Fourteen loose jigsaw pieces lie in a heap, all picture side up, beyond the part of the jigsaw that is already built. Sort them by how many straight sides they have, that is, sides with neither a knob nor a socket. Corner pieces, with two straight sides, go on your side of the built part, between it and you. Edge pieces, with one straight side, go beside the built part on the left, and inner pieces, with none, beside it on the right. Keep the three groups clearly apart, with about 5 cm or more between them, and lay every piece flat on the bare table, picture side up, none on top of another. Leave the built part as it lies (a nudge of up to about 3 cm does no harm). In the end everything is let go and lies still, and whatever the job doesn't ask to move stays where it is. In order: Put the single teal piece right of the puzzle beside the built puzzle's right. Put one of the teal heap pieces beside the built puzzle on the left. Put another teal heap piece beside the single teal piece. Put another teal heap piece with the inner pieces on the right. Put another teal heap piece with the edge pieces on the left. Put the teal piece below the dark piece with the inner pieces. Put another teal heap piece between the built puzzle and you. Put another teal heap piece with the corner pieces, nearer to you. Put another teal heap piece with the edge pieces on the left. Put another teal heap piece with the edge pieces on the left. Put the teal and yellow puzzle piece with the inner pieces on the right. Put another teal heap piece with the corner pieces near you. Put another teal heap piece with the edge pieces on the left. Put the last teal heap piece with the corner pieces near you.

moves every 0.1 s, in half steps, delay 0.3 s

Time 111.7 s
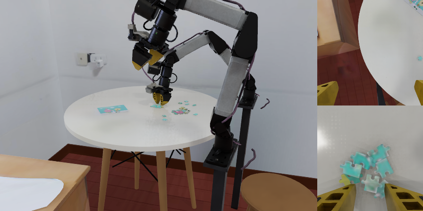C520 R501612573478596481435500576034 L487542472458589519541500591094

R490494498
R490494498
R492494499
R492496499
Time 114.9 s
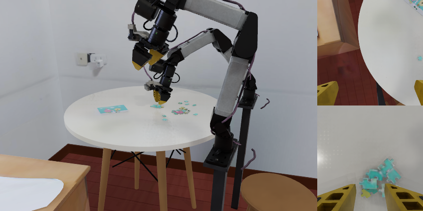C520 R499608565468594491456493590034 L487542472458589519541500591094

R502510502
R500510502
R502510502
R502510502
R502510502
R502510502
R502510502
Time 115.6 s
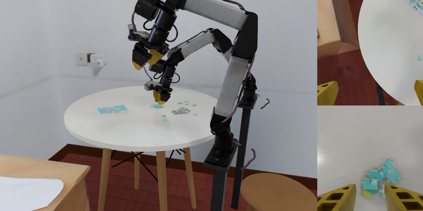C520 R499608564468594492457492590034 L487542472458589519541500591094

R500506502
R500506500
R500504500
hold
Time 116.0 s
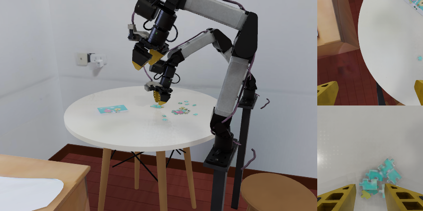C520 R499609565467594493457491590034 L487542472458589519541500591094

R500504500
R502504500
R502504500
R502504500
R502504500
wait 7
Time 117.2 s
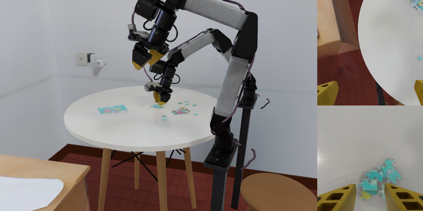C520 R499609565468594494457491590034 L487542472458589519541500591094

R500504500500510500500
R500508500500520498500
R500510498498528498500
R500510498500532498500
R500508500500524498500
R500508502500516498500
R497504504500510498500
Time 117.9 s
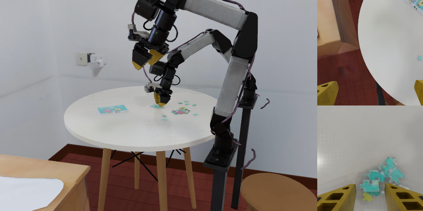C520 R499611565469595496464492593034 L487542472458589519541500591094

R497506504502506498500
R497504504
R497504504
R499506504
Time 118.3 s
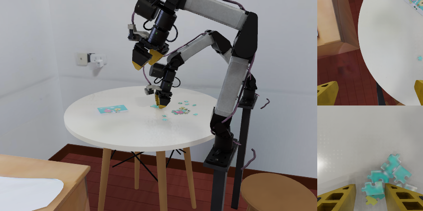C520 R500613564470595498471493596034 L487542472458589519541500591094

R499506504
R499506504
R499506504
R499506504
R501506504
